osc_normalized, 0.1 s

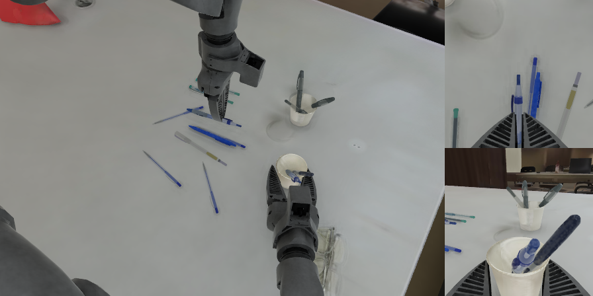R 527 -205 30, 82 48 -31, 50 -87 0, 67. L 555 10 63, 0 1 -100, -98 -22 0, 6. Camera 18 -372 825, 49 34 -81, 57 -82 0

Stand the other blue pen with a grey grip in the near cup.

[0.000, 0.000, 0.000, 0.000, 0.000, 0.000, -0.10, -0.001, 0.004, -0.002, 0.000, 0.000, 0.000, 0.96]
